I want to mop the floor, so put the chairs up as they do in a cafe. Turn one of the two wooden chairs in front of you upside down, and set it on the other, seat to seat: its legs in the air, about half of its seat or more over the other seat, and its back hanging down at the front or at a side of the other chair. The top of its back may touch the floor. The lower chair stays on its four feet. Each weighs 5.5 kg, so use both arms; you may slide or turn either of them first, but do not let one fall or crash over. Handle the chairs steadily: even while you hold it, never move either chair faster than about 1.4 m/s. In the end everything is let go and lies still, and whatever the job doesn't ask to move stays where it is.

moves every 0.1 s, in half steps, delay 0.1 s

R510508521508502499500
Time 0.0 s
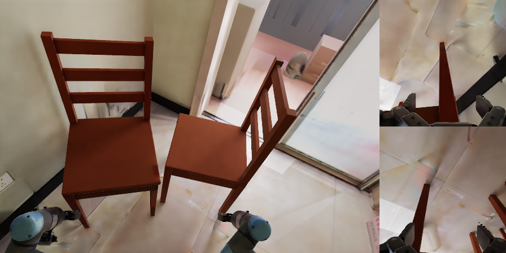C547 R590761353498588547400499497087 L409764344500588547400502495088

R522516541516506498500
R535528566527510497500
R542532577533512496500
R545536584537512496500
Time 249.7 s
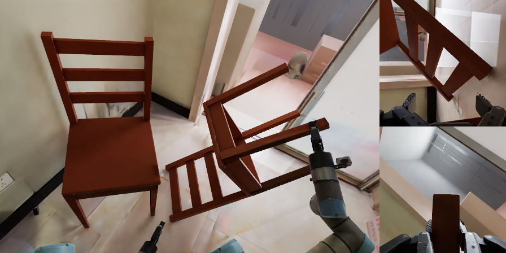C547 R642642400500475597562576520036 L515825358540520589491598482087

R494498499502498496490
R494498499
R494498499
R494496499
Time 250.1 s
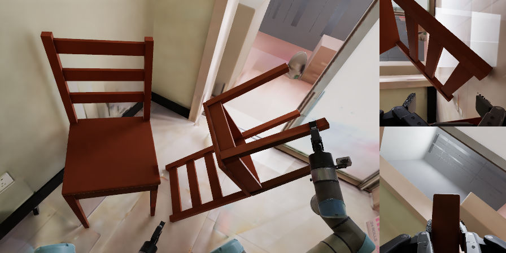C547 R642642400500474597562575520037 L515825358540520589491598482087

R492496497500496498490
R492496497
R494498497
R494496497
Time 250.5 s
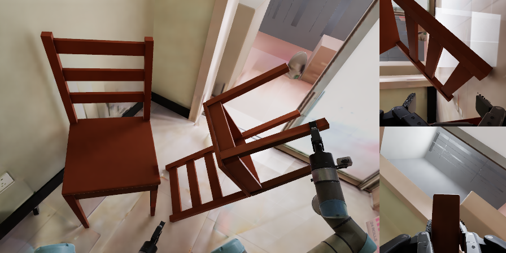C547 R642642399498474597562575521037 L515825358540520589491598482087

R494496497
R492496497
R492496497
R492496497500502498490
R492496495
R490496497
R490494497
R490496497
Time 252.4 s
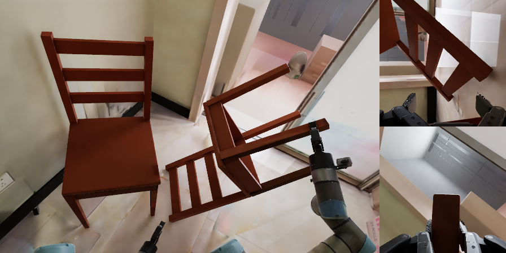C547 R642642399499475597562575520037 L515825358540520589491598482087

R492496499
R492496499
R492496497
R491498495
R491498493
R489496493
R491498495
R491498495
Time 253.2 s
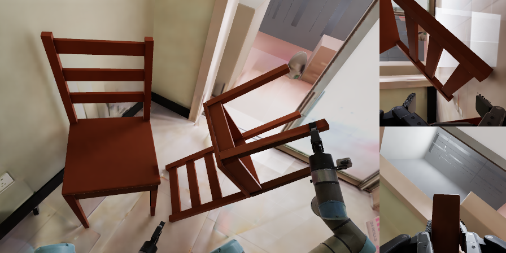C547 R641642398499474597563575520037 L515825358540520589491598482087

R491498493
R491498493
R491498495
R491498495
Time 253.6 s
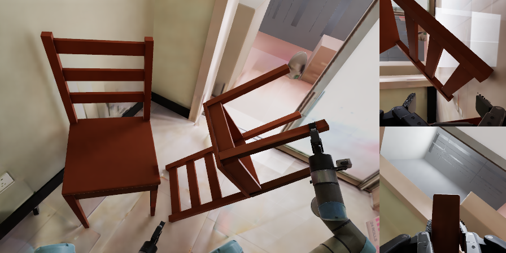C547 R641642397499474597563575520037 L515825358540520589491598482087

R490498497
R492498497
R492498497
R492498497
R492498499
R492498499
R492498499
R492498499
R492498499
R492498499
R492498499
R492498499
R492498499
R492498499
R492498499
R492498499
R490496499
R488496499
R482494498
R478492498502498496490
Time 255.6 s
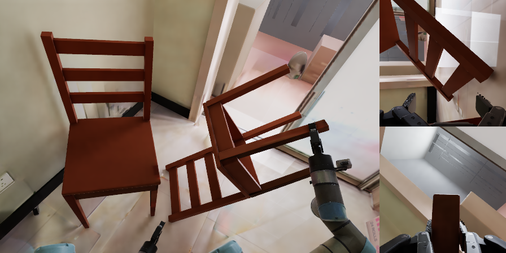C547 R640641397499474597563575520037 L515825358540520589491598482087

R476492497
R474490497
R476492497
R474490497500500496490
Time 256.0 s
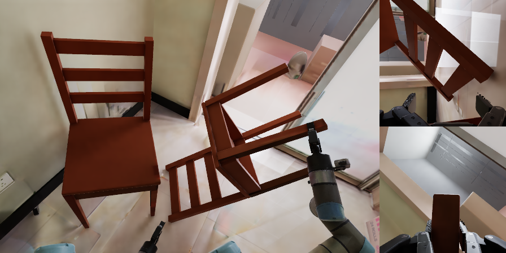C547 R637640396499473596564574521037 L515825358540520589491598482087

R476492497
R474490497
R474490497
R474490497498498496490
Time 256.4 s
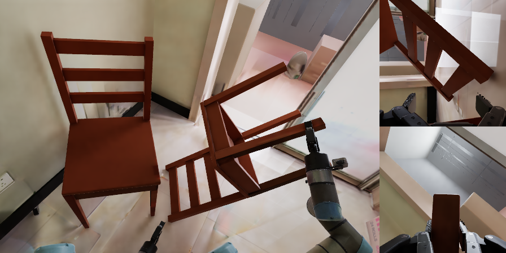C547 R634638396499473596565573521037 L515825358540520589491598482087

R474490497
R474492497
R472490497
R474492497502500496490
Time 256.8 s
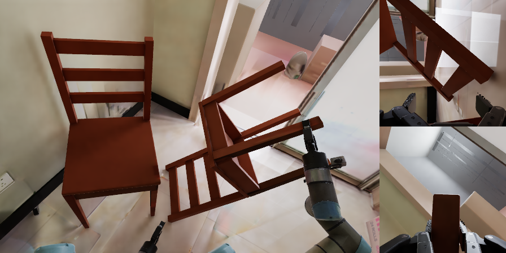C547 R630637395498474597566572521037 L515825358540520589491598482087

R474492499
R474492497
R474490497500498496490
R474492497
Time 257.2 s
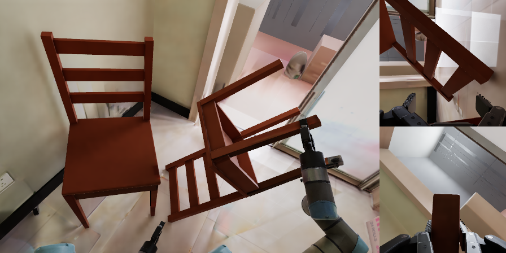C547 R627636395498473596567571521037 L515825358540520589491598482087

R474492499
R472490497
R474492497498498496490
R474492497
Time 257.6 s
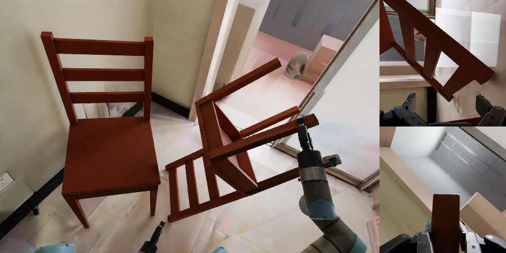C547 R624634394498473596568570521037 L515825358540520589491598482087

R472492497
R472490497
R474492497500500496490
R476492497
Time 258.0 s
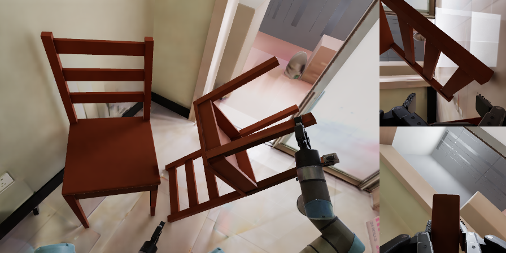C547 R620633394497474596569569521037 L515825358540520589491598482087

R472492497
R474492497500498498490
R472494497
R472494497500498496490
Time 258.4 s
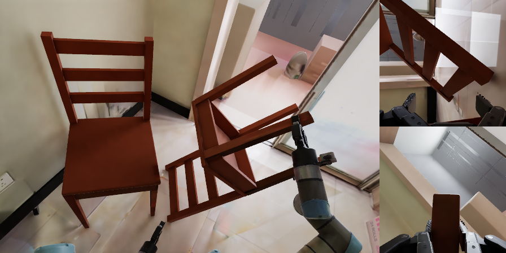C547 R617632393497473596570568521037 L515825358540520589491598482087

R470492497
R474494499
R474494499500498496490
R474494499
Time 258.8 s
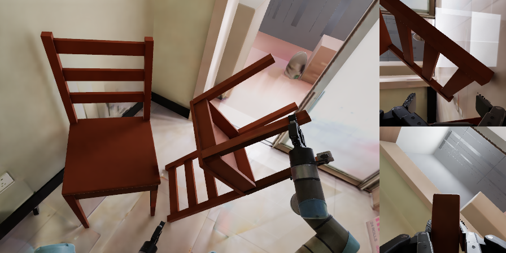C547 R613630393497473596571567521037 L515825358540520589491598482087

R474494499
R474494497
R480496498
R484496498500500498490
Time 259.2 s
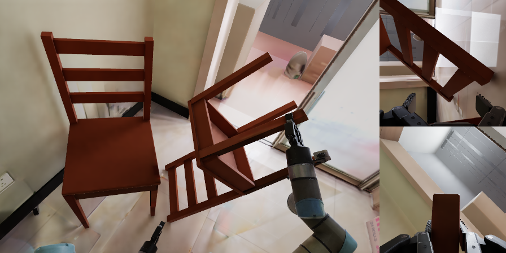C547 R609629392496473596572566522037 L515825358540520589491598482087

R482496500
R480496498
R482496498500498496490
R484498498
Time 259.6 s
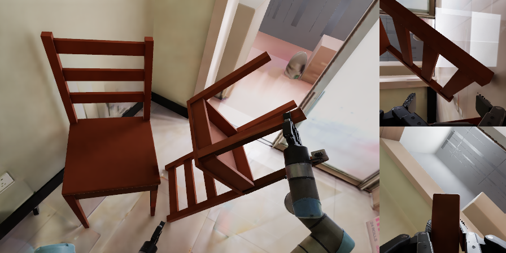C547 R607628392496473596573565521038 L515825358540520589491598482087

R482496500
R486498500
R486498500
R486498498
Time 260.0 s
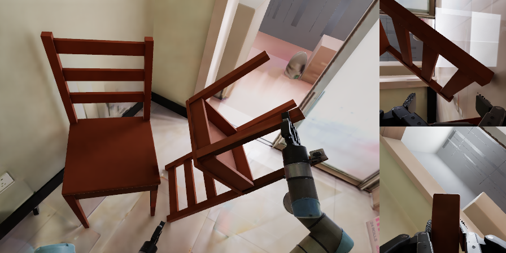C547 R606628392496473596573564522038 L515825358540520589491598482087

R486498498
R488500499
R488500499500500498490
R488500499
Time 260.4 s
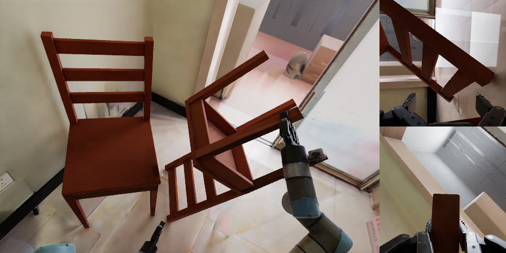C547 R604627391496472596573564522038 L515825358540520589491598482087

R490500501
R492500501
R490500501
R490498501
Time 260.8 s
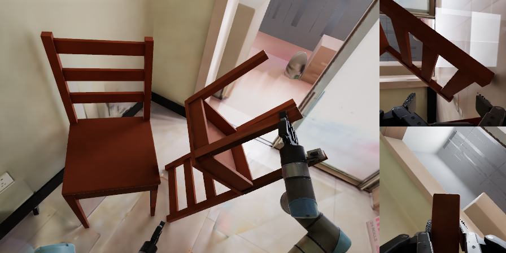C547 R603627391496472596574564522038 L515825358540520589491598482087

R488498501
R490500501
R490500499500498498490
R490500499
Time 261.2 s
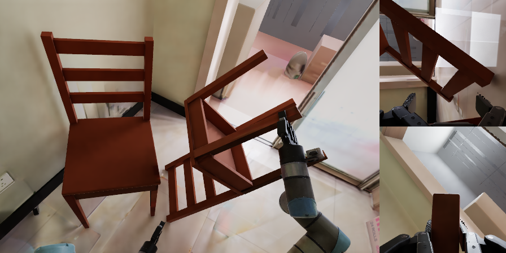C547 R602627391496472596574564522038 L515825358540520589491598482087

R490500501
R492500501
R494500501
R496500500
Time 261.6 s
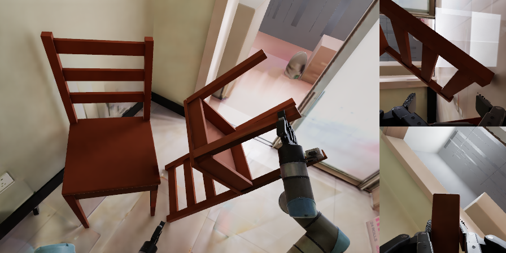C547 R601626391495472596574563522038 L515825358540520589491598482087

R496500502
R496502502
R496502502
R496502500
R496502500
R496502502
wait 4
R496500500
R494500497
R492500497
R491500495
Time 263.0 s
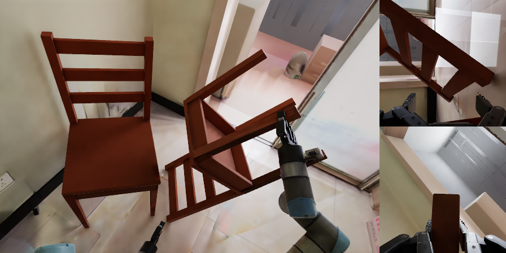C547 R601626391495472596574563522038 L515825358540520589491598482087

R491500495500500498490
R487500494
R487500494
R485502494
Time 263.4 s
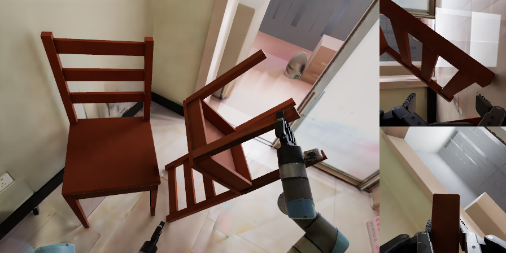C547 R600626390495472596575563522038 L515825358540520589491598482087

R488502497
R488502499
R490500501
R490498501498498498490
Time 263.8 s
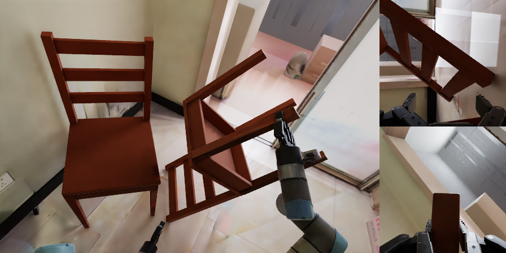C547 R599626389496472596575563522038 L515825358540520589491598482087

R490498501
R490498501
R490500501
R488500499
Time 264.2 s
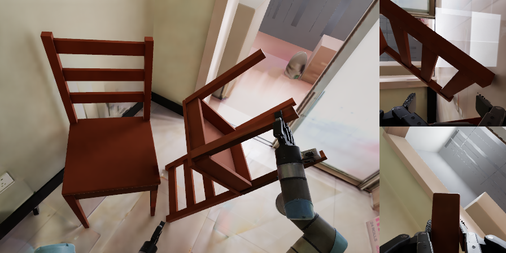C547 R598626389495473596575562521038 L515825358540520589491598482087

R488500499
R492502499
R492500501500498498490
R492500501
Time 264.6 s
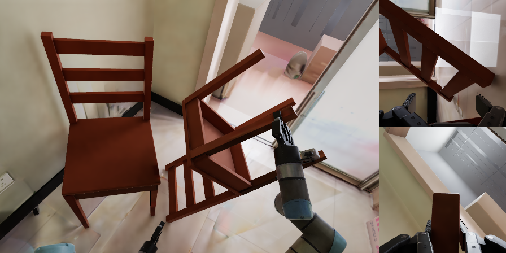C547 R597625389495473596575562521038 L515825358540520589491598482087

R490500501
R492500501
R492500501
R494502501
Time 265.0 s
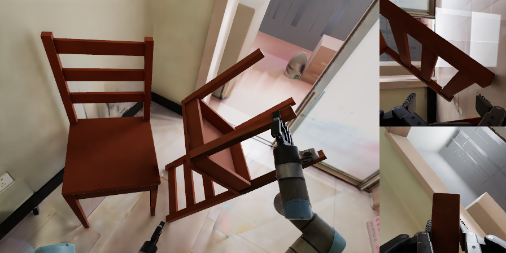C547 R596625389495472596576562522038 L515825358540520589491598482087

R494502501
R496502502
R496502502
R496502502
R496502502
R496502502
R496502502
R496502502
R496502502
R496502502
R494502501
R494502499
R494502497
R494502495
